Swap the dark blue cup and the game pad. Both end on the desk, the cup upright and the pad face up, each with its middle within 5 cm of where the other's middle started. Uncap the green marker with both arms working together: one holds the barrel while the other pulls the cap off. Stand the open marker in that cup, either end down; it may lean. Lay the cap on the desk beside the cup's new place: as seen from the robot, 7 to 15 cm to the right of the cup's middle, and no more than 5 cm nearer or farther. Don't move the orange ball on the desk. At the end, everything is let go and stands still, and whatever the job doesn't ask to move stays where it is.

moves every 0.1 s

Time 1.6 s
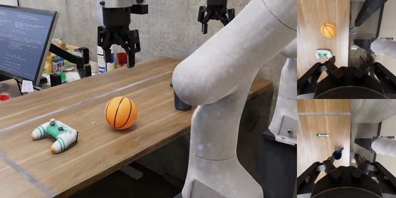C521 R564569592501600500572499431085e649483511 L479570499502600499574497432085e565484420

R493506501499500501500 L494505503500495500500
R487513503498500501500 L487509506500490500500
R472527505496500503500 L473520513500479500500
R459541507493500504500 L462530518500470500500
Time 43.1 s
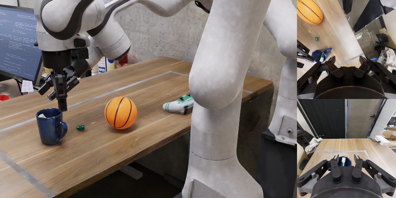C521 R417600526436552443433498574059e559522570 L440595484501600500529500404085e537476446

R536464514502498495531
R536472510502497495522
R531485503501497494513
R526495498501498494500
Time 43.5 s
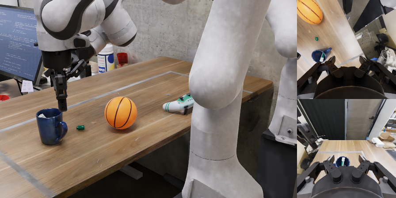C521 R422591531437553444432497574085e565514572 L440595484501600500529500404085e537476446

R521501495500498494500
R519503494500498495500
R517503496500498495500
R516502497500499496500
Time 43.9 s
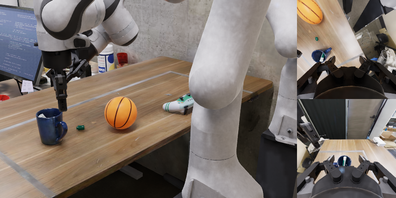C521 R424591529438554443432498573085e566513571 L440595484501600500529500404085e537476446

R513500499500499496500
R510499500
R506499501
R502500501
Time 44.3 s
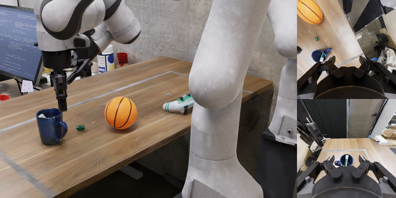C521 R427591529440556443431500572085e567510571 L440595484501600500529500404085e537476446

hold
R498502500
R497502499
R497502499
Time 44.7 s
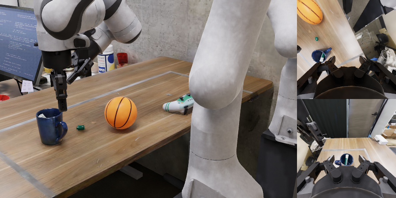C521 R428591530440557443431500572085e568509570 L440595484501600500529500404085e537476446

R497501498
R497501498
R497501498
R497501499
R497501500
R497501501
R497500501
R497500501
R497500501
R497499501
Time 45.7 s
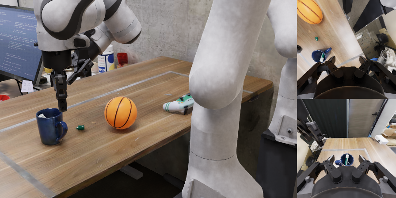C521 R427592529441557443431501572085e568510570 L440595484501600500529499404085e537476446

R497499500
R498499500
hold
hold
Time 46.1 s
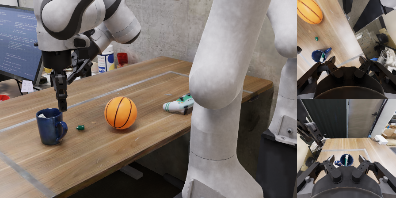C521 R427591529440556443431501573085e567510570 L440595484501600500529499404085e537476446

hold
hold
hold
hold
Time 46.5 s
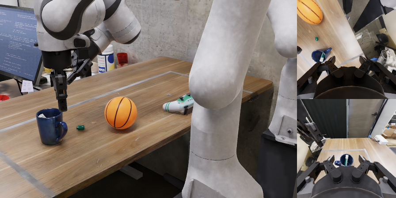C521 R427591529440556443431501573085e567510570 L440595484501600500529499404085e537476446

hold
hold
hold
hold
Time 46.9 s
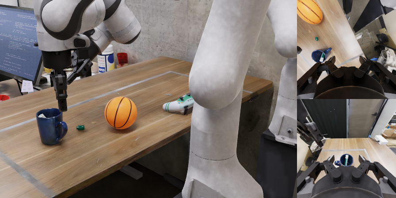C521 R427591529440556443431501572085e567510570 L440595484501600500529499404085e537476446

hold
hold
hold
hold
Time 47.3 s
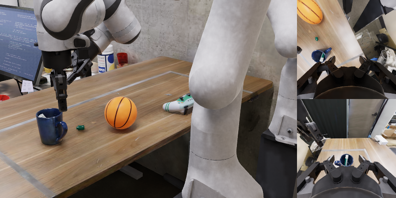C521 R427591529440556443431500572085e567510570 L440595484501600500529499404085e537476446

done
